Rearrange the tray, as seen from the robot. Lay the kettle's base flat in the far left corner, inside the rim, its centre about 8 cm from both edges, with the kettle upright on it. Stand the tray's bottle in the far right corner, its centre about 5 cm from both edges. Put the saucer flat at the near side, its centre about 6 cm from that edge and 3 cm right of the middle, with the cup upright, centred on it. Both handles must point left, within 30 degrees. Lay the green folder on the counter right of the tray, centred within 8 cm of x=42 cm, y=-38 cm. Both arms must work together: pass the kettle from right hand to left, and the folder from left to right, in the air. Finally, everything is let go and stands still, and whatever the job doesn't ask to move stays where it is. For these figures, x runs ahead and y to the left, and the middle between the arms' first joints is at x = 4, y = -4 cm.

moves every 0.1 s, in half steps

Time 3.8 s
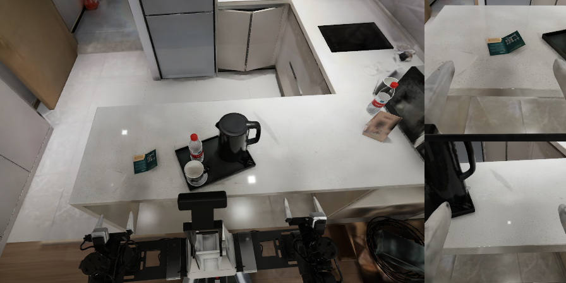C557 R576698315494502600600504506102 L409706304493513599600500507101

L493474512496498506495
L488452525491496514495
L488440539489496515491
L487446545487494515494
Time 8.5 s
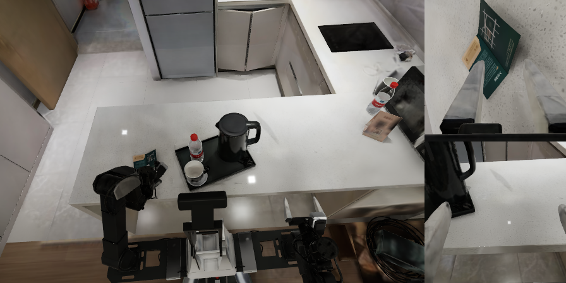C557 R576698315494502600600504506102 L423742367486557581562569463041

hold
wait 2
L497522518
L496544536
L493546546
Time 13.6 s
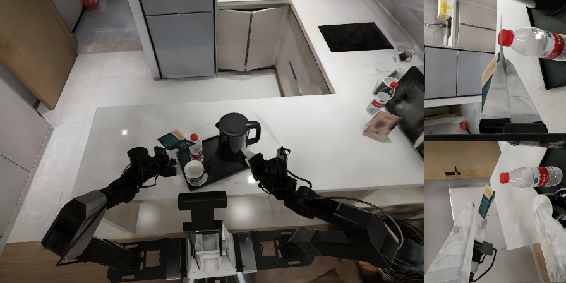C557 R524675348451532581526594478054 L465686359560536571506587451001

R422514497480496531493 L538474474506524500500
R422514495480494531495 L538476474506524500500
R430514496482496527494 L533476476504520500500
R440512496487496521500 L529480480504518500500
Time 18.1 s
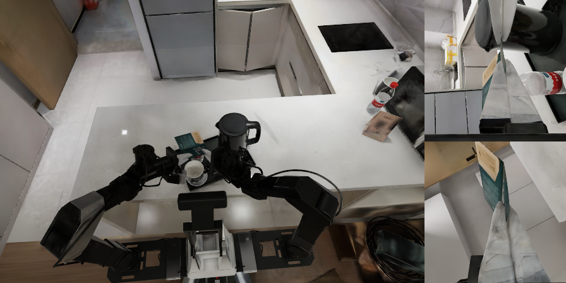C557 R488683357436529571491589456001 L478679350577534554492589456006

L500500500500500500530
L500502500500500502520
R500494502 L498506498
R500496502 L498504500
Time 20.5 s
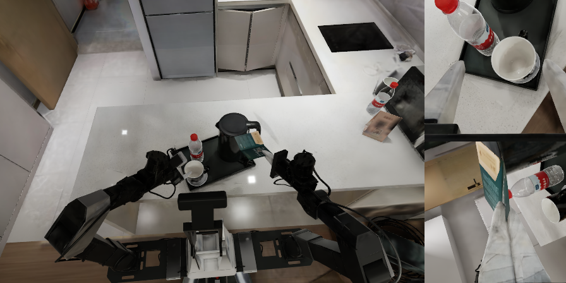C557 R547682354451534581498592460001 L469698351547563562561528425082

R578520509498506494499 L502540508472476492511
R578524511498506494499 L502542508471476490507
R575532512496506494499 L503548512471476490511
R573538514496504494499 L505554514472476492508
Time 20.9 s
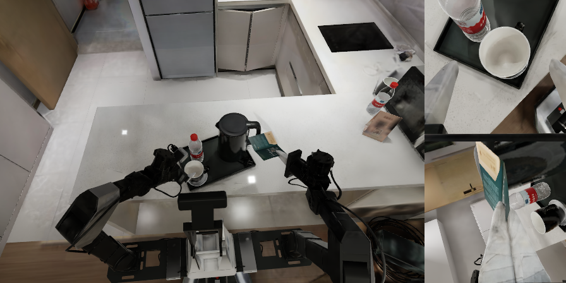C557 R561686356453536581502592461001 L470706352542571556575508434095

R567546516494500494499 L511564521476482495508
R565548518494500496499 L517568523482488497500
R559552518492498496499 L520570527490494497500
R553558517492494494499 L524570527
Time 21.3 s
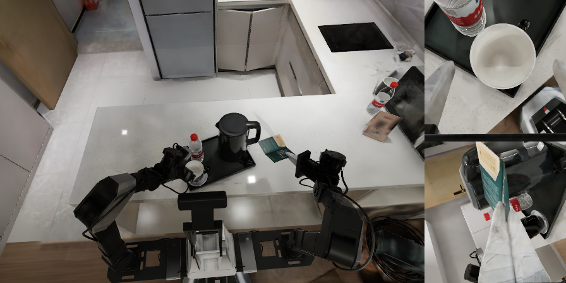C557 R572696359453540578509591459001 L473718357540575553579500439101

R545562519492492496499 L513546515
R541564520492492496499 L504522504
R535566520492490496499
R531566520490490495499
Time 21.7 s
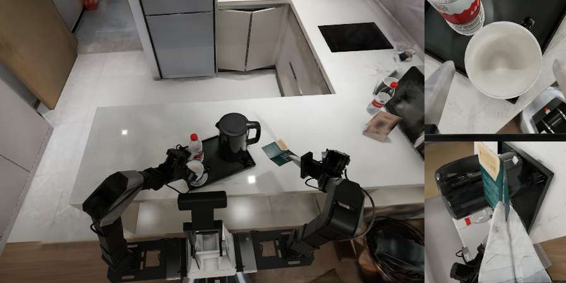C557 R579708363449546573517588457001 L474723358539576551579500439101

R529568520490488495499
R529566520492488496499
R529568520490488497499
R527568518490488497499
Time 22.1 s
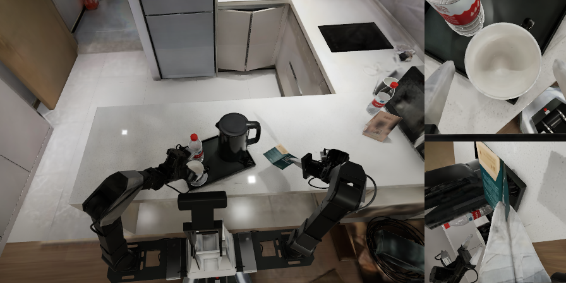C557 R584722366444552565526585455001 L474723358540576551579500439101

R525566518492490498499
R521564517494492498499
R515562515494494498499
R509560513496496498499
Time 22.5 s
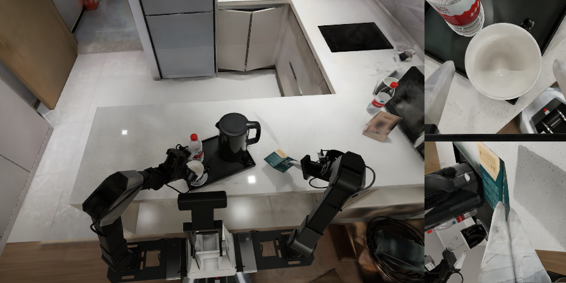C557 R588734369442555560531583453001 L474723359540576552579500439101

R505536510
R502532506
R498532506500498500499
R496536504
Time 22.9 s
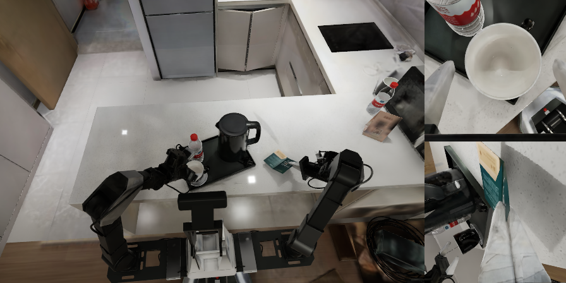C557 R588741371442555559532583454001 L474723359540576552579500439101

R496524502
R496518502
R496516502
R496520502
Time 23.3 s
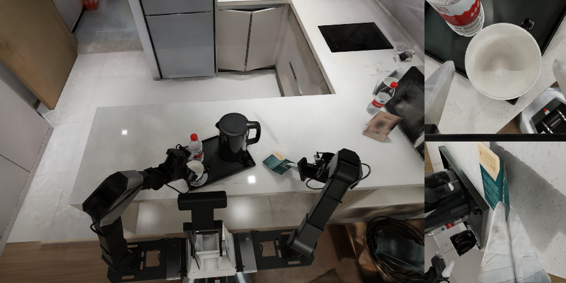C557 R588744372441555559532583454001 L474723359540576552579500439101

R498518502
R498518502
R496516502
R496514500
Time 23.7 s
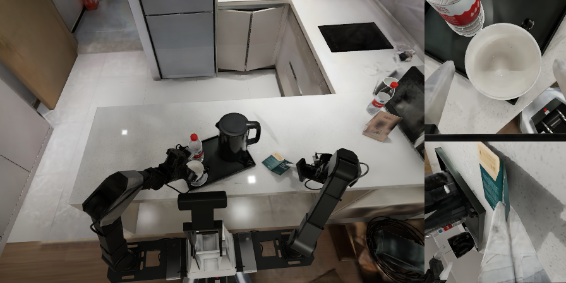C557 R588747372441555559532583455001 L474723359540576552579500439101

R498510500
R498508498
R500506498
R500506498
R500506498
R500506498
R500506498
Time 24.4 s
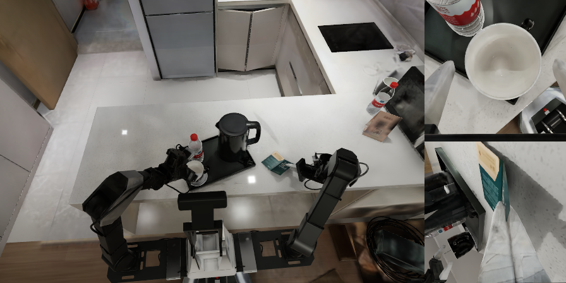C557 R587747373441555559532583455001 L474723359540576552579500439101

R500506498
R500504498
R500504498
R500504498
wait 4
R500504498498500500514 L508522506498498504500
R500506500498500500514 L513544513494498508500
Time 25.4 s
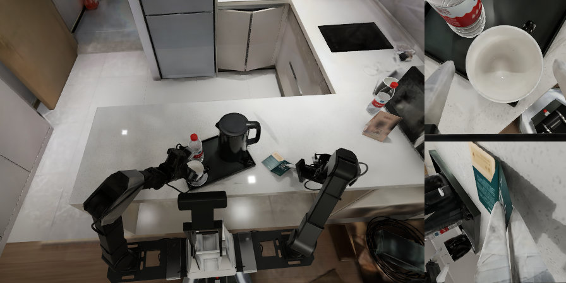C557 R588749372443558558533581452009 L475724360539576552580500440101

R496496502502500504524 L511554511489500509500
R498490506506498502517 L506548504490502507500
R515474489506498502509 L504540502492500506500
R534460474506498502500 L502538500494500506500
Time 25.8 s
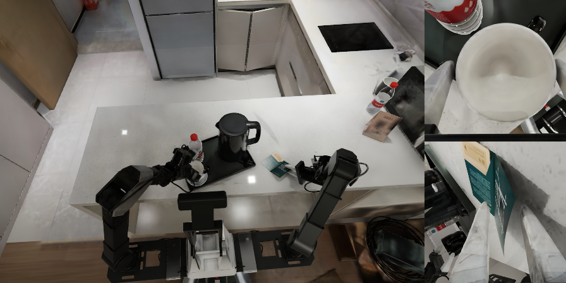C557 R588750368441558556533581451030 L476732361536580547580500440101

R537438478506502502500 L502524498496500504460
R531424490508504500500 L500512498498500504460
R508416504512502497500 L500504500500500502460
R493416514514502493500 L500502500500500502460
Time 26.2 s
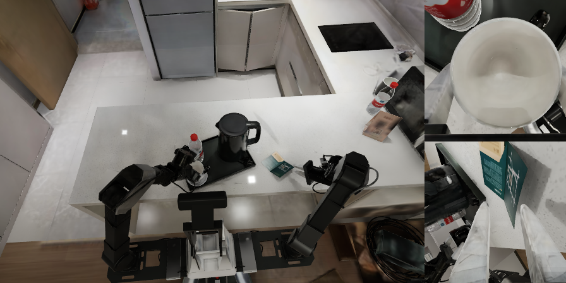C557 R592738366443558558533581452030 L476735361535582546580500440090

R469430522521500481500 L498502500500500502460
R452442525528500474500
R441452523530498472506
R441458521530498472506
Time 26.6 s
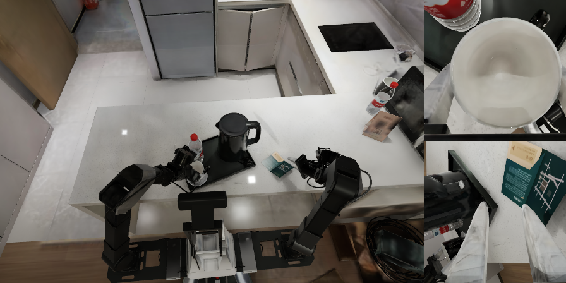C557 R585730370457560568548579462034 L476734361535582546580500440090

R441460521528498472505
R441460521528498472500
R439458522528498474500
R439458520528496474500
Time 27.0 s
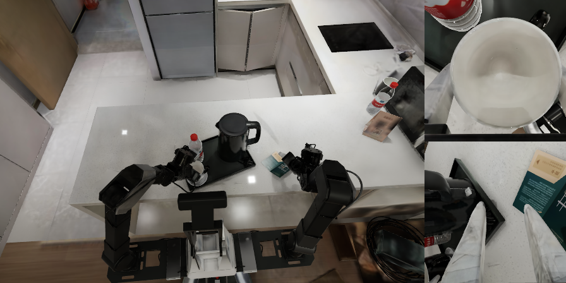C557 R575725375472557578565571472037 L476734361534582546580500440090

R439460520528496474505
R439460522528496474505
R435460522528496474505
R435460522528496474500
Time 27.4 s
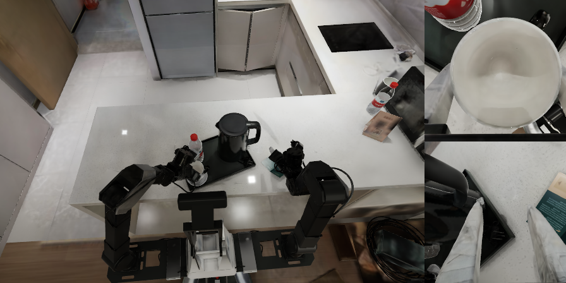C557 R565720379486548587579558481043 L476734361534582546580500440090

R439466518523494477500
R445470517519494481500
R455470515517496485500
R469476512512496495500
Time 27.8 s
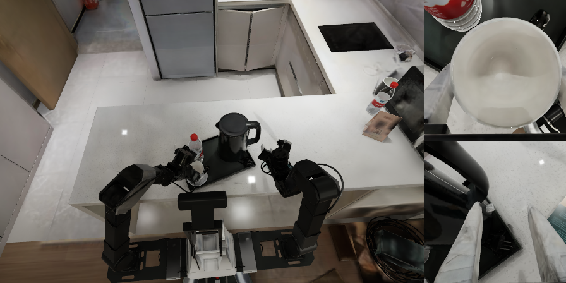C557 R557717381492541591587547486043 L476734361534582546580500440090

R475478511512496497505
R477478511512498495505
R473478510510496495500
R475478511510496497500
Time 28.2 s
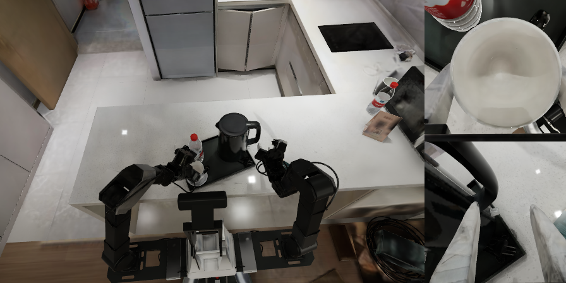C557 R555715382495537593590542488048 L476734361534582546580500440090

R477476511510496497500
R479478511510496497500
R479478511510496499500
R483482509508496498500
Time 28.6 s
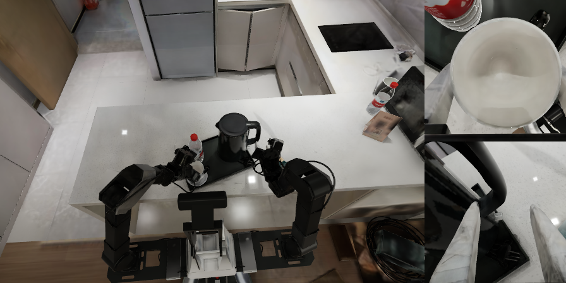C557 R552714383497534594592538489048 L476734361534582546580500440090

R488484505506496500500
R492484506506496504500
R492484506506496504500
R494486504504498504500
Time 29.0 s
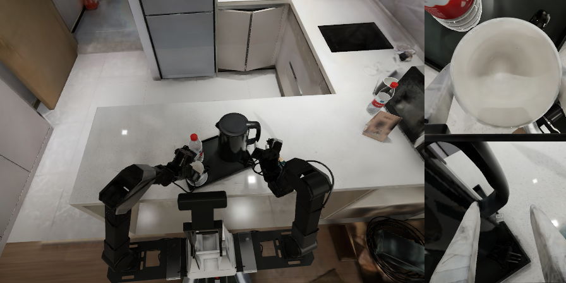C557 R552714384497533594592538490048 L476734361534582546580500440090

R494486504504498504500
R494488504
R494492502
R498494500
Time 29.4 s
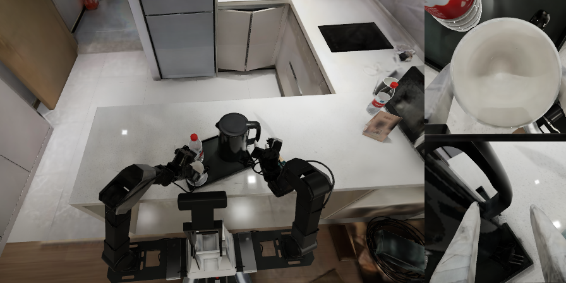C557 R551713384496532595592539491048 L476734361534582546580500440090

R498496500
hold
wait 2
R499514522500494500500 L500472500
R495528544500490500500 L500444500
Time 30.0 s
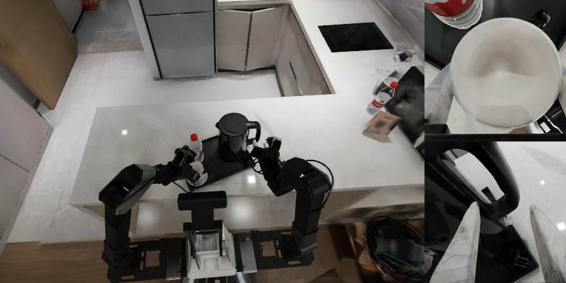C557 R549713387491531595591540495048 L475734360532584544580501440090

R503538552498494498500 L498424502502504498490
R503534550498496498500 L500408508506506492490
R502522542 L476426507507520490490
R500516536 L450452505506530492490
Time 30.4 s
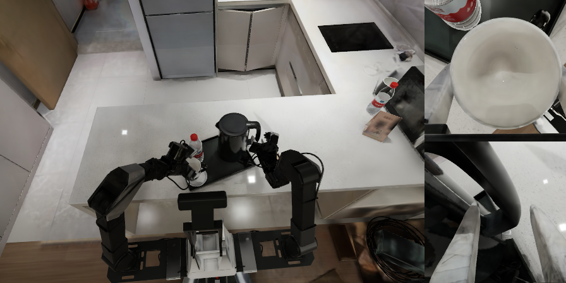C557 R549718395489531594592540498048 L472723359538584540572500431090

R498512532 L430474504504530496490
R500514532 L430482500502532496490
R502516530 L434482500504532494490
R500516530 L432482502504532494490
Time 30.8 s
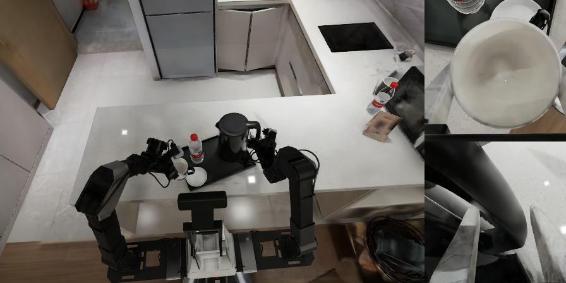C557 R548720402489531595592540498048 L458723358547584529552500414090

R501510518498500498460 L432482502502532494490
R504506506498500498460 L432482504502532494490
R502504500500498500467 L434486504502534494490
R500502500500498502473 L434488504502532496490
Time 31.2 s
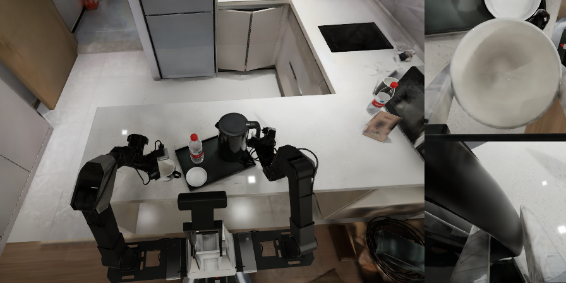C557 R549721403489532594592539498028 L444722356554583515526500404090

R500500500500500502473 L432488504500532496490
R500500500500500502473 L434488502500532496490
L432490504500530496490
L434490502500532494490
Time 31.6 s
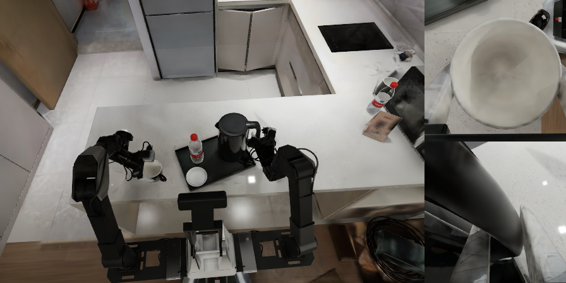C557 R549721403489532594592539498028 L430722355556583500499500400090

L434492502500530494490
L434496502500530496490
L452516503500520498490
L470536504500510498490
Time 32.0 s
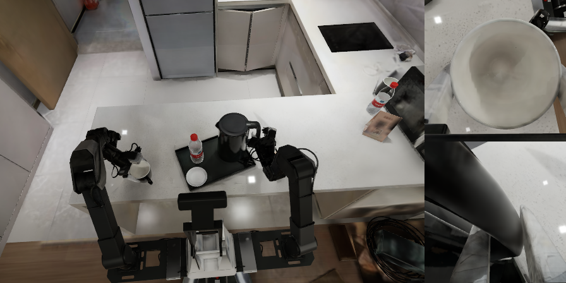C557 R549721403489532594592539498028 L418724355555583489480500402090

L490542501
L500536502
L504528502
L504512502
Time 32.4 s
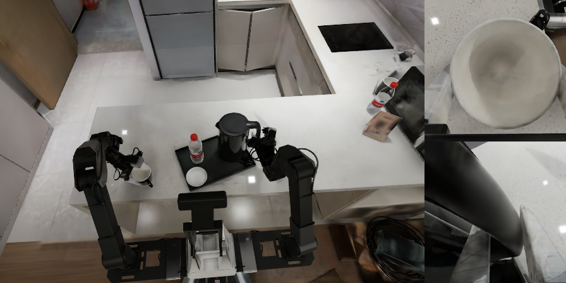C557 R549721403489532594592539498028 L417732355555583487478499402090

L504508502
L502510502
L502512502
L504510502
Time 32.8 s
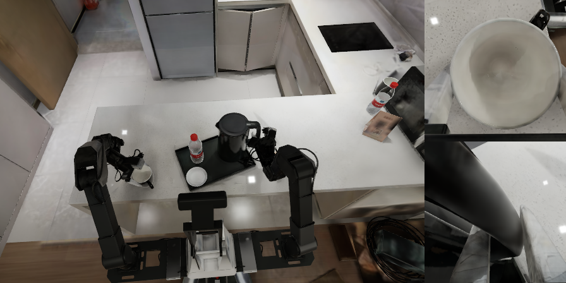C557 R549721403489532594592539498028 L417735355555583487478499402090

L504508502
L504508502
L502508502
L502504502
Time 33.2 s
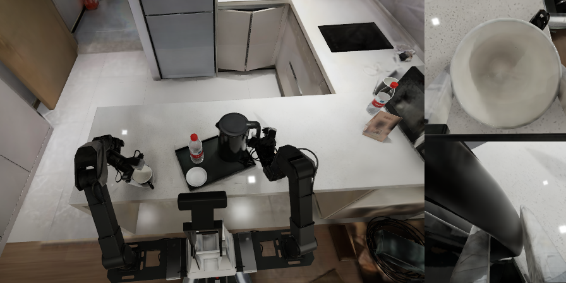C557 R549721403489532594592539498028 L417736355556582488479500402090

L502504502
L500504504
L500504504
L502504504
L502504504
L500504504
L500504502
R500472504500496500490 L500504502500500498514
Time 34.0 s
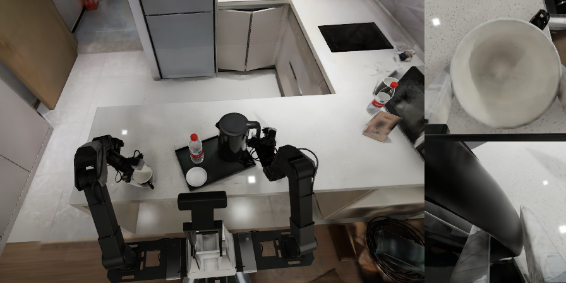C557 R549721403489532594592539498028 L417736355556582488479500402091

R498444506500494500490 L502504502500500500512
R497420510502490500490 L496474504500500500510
R497396516510490501490 L492438502
R487388517518480505490 L495420510502496498500
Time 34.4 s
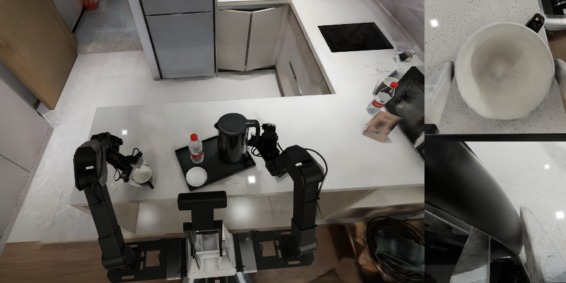C557 R547718402481543588593537503028 L417732355556582487479499402101

R477382519524470507490 L499418516504492496500
R473396514521468509490 L521430525502484492500
R475416511520472507490 L538442534501478490500
R478430507518472505490 L550450535499478486500
